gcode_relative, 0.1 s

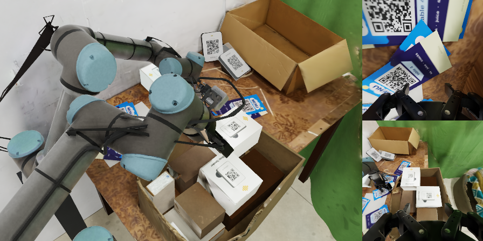R 379 -269 431, 47 2 -88, 2 -100 -1, 88. L 525 93 33, -47 -12 -87, -7 -98 17, 88. Camera -18 -615 1126, 41 50 -76, 77 -63 0

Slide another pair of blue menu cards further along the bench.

T2 G91 G1 X-7.8 Y2.0 Z-1.1 A1.0 B0.7 C0.7 S87.6
